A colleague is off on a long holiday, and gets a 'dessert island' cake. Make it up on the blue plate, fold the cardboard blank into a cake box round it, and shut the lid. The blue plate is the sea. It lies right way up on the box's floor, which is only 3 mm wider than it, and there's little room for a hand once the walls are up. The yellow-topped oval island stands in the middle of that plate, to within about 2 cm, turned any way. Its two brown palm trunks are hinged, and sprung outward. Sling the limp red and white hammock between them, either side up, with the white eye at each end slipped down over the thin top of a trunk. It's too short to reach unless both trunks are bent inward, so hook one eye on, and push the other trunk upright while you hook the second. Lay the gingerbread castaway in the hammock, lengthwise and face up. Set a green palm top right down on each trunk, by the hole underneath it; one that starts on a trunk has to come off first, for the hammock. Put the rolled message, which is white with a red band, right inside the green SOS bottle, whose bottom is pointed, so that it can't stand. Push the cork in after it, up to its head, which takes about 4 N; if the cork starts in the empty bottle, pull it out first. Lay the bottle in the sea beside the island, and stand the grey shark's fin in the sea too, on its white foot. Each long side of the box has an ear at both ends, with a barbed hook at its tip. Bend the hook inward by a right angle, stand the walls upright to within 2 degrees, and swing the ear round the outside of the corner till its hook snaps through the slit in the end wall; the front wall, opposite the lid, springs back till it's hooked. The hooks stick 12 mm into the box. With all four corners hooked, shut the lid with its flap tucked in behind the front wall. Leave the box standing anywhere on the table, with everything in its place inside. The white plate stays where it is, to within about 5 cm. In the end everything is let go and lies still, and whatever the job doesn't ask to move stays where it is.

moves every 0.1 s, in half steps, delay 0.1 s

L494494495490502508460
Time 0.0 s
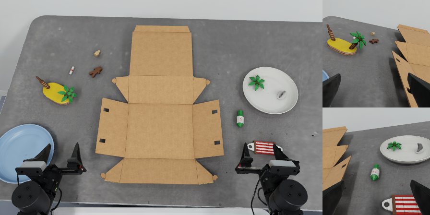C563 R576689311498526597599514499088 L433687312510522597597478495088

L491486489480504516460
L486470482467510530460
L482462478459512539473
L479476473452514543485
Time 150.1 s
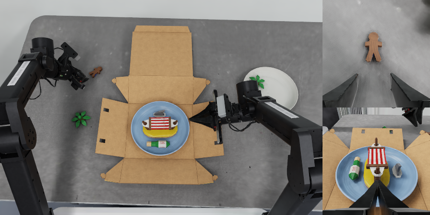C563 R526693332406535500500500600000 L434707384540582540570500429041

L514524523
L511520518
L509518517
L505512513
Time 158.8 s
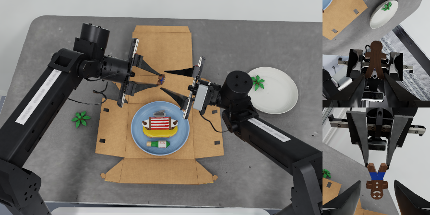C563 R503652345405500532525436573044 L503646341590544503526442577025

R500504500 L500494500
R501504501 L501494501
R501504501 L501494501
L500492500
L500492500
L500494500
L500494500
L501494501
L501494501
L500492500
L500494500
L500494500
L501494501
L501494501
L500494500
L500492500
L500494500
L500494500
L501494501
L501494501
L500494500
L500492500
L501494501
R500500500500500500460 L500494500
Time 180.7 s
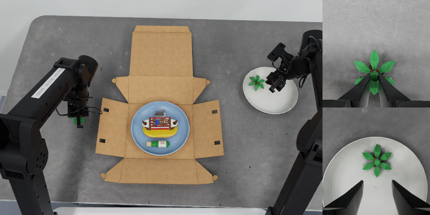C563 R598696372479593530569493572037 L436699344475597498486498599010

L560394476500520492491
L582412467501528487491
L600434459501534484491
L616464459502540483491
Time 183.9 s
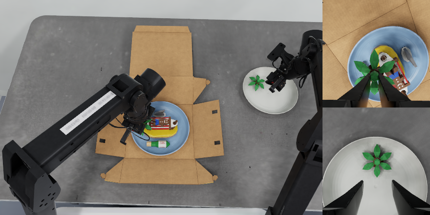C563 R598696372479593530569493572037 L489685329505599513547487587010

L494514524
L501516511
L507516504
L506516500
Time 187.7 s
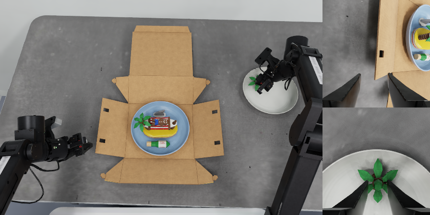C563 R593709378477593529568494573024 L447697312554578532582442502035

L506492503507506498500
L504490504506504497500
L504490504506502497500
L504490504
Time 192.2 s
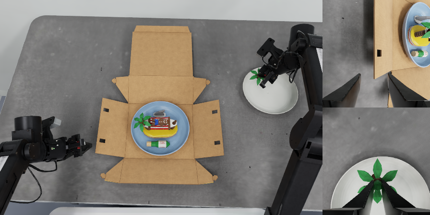C563 R585689374474592528563494578010 L448696312556576533581441498035

R404438442497470506490
R400466438496468504490
R392484437497466503490
R392494437499464504490
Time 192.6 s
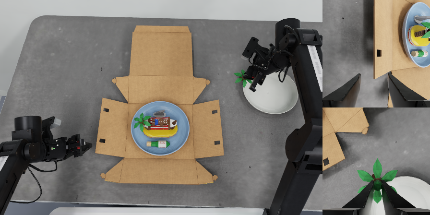C563 R569682364467592521548497587010 L448696312556576533581441498035

R393494440500464506490
R393494443502464504490
R393496443502464504490
R394502441502466507490
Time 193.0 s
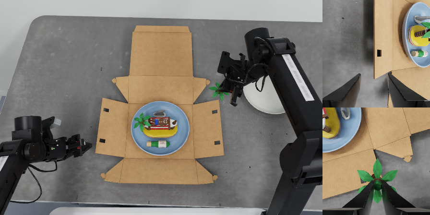C563 R547681352461591511527500596010 L448696312556576533581441498035

R395508440502466507490
R404514448502470504490
R416516456502472504490
R442514469502480504490
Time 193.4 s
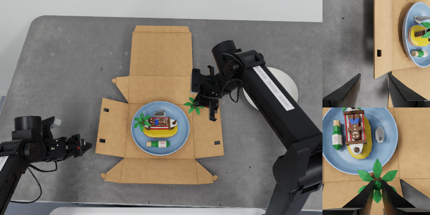C563 R526685340456590501504501600010 L448696312556576533581441498035

R459508479502486504490
R481502491501494501490
R491498498
hold
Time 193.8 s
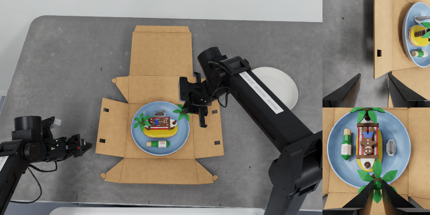C563 R521686337455589499499500600010 L448696312556576533581441498035

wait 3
R487500485501498496490
R473502473501498493490
R472506474503498494490
R481510485503500494490
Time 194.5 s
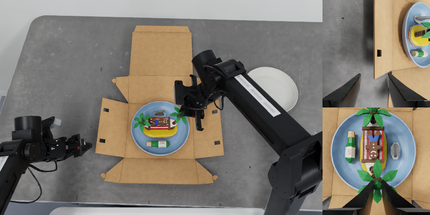C563 R518686334457590498497500600010 L448696312556576533581441498035

R493514496
R496516502
R499516504
R499518504
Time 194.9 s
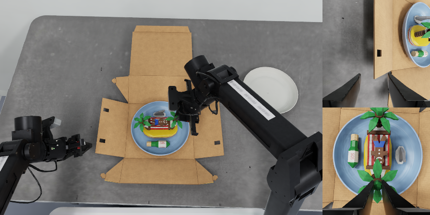C563 R516689332459591499497500600010 L448696312556576533581441498035

R499518501
R499518501
R500510503
R501506501
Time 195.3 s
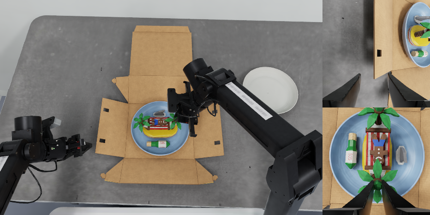C563 R515692332459591499497499600010 L448696312556576533581441498035

hold
hold
R501502501500502500514
R501502501500502500514
R501500501500502500511
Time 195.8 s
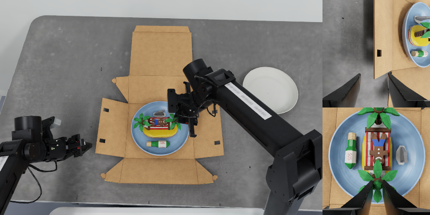C563 R515692332459591499497500600022 L448696312556576533581441498035

hold
hold
hold
hold
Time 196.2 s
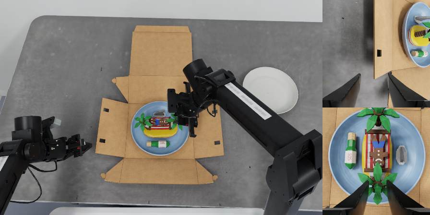C563 R515693333459591499498500600023 L448696312556576533581441498035

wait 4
R508478500501500499513
R516458501501500499513
R531446493496510502506
R545448484490520505500
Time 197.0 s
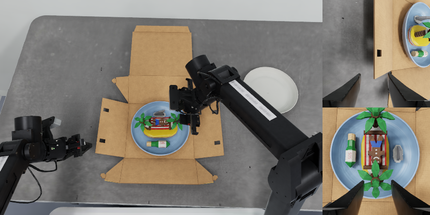C563 R518686333459591501500499600035 L448696312556576533581441498035

R550476472481538512500
R548504465477552517500
R545520468477560519500
R543518474478562521500
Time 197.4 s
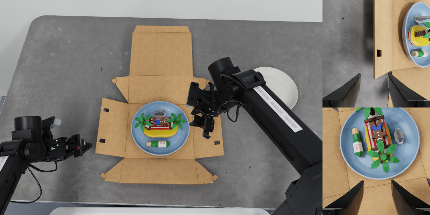C563 R529685327452588503530513595035 L448696312556576533581441498035

R543516477480562522500
R543516477478562521500
R543514477478562521500
R544514475478562521500
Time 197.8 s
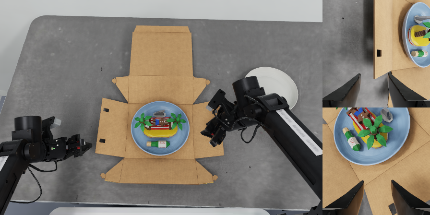C563 R538689321445583512562530572035 L448696312556576533581441498035

R544514475480562519500
R546516477480562519500
R547516478480562519500
R548516477480562519500
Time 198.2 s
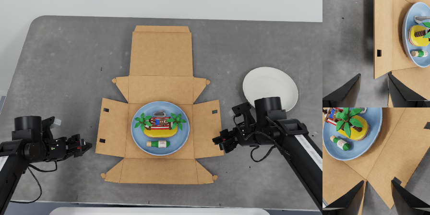C563 R548693315444579524581547536035 L448696312556576533581441498035

R544514478481556518500
R539512481482550516500
R528508487489536512500
R518504492493524507500
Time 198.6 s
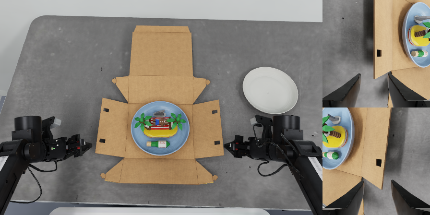C563 R556696310445577533582557503035 L448696312556576533581441498035

R507500498499512504500
hold
R500496503
R502498504
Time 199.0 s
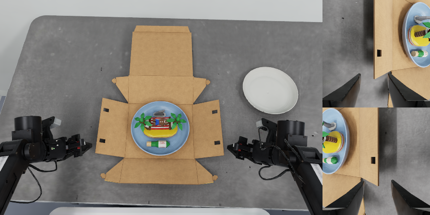C563 R557696309446577535581558498035 L448696312556576533581441498035

R500498503
R500498503
R500498503
R500498503
R500496503
R500498503
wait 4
R489514509 L513516506
R475528515500498497500 L525532514501500501500
R474534520 L528540517
R478532521 L522536520
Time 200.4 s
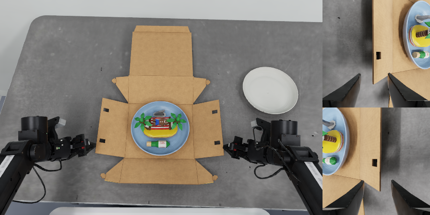C563 R553701311445577534581558499035 L451700314556576533581441498035

R484528518 L519530518
R488522516 L515526513
R495512512 L506516508
R500504506 L500508503
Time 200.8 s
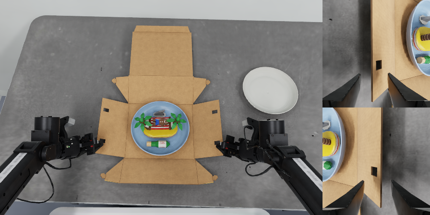C563 R550705314446577534581558499035 L455704317556576533581442498035

L499506499
L499506499
L499506499
L499504499
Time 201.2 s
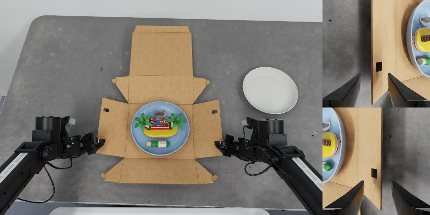C563 R550705314446577534581558499035 L455704317556576534581442498035

L499506499
L497506497
L497506497
L499506499
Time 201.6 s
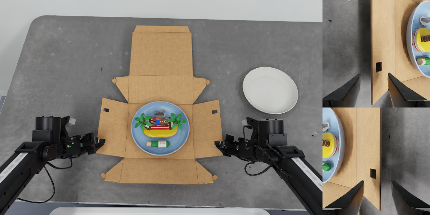C563 R550705314447577535582558498035 L455704317556576534581442498035

L499504499
L499504499
L499504499
L497506497
L496504499
L499504499
L499504499
L499504499
L499504499
L499504499
L497504500
L499504499
L499504499
L499504499
L499504499
R489486501499500486480 L510488498499500516481
R479470500499500472480 L518472498500498530481
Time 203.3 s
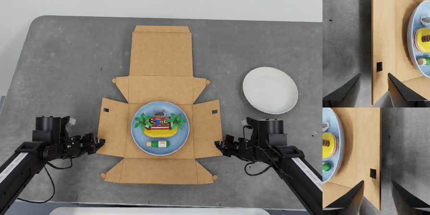C563 R550705314448578535583556498031 L455704316554577533582443498031

R470462500498502463490 L527460500500496538489
R462460497497502465500 L537460498499498537500
R452462497497500468500 L547462496500500535500
R449466499497500468500 L551466498502498534500
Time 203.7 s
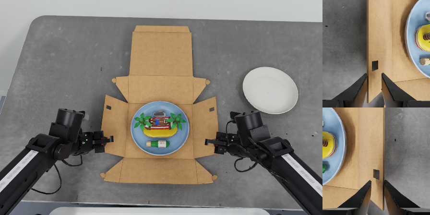C563 R545698314474590535596529498017 L460697316528590534596471498018

R445474498497500468500 L557472497500498533500
R439478499499500469500 L561478499500498533500
R442486498499500475500 L558486499500498527500
R448492498498500479500 L552492499501498523500
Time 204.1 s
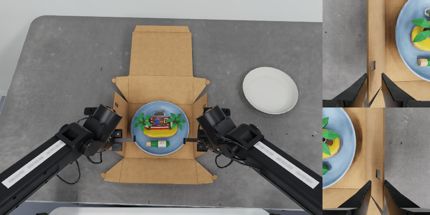C563 R536693315497594535600504498017 L469693316504594535600497497018

R464498497497500492500 L534498498500498508500
R479502497 L523500499
R484502496497500506500 L517500499498500493500
R484502496497500506500 L517500499498502493500
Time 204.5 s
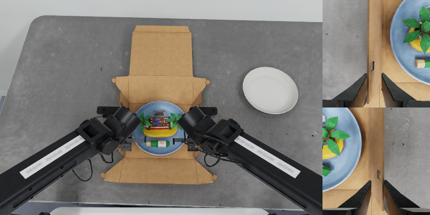C563 R534692315504594535600497497017 L472692316497594535600504499018

R484502496497500506500 L517500499498502493500
R483502498498498509500 L517500499498502493500
R484502496498498509500 L517500499498502493500
R484502496496498507500 L517500499498502493500
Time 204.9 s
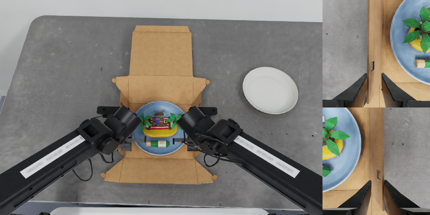C563 R534692315504594535600496497017 L472692316497594535600504499018

R484502496496498507500 L517500499498502493500
R484502496496498507500 L517500499500502494500
R484502496496498507500 L514500499
R484502496496498507500 L508502500
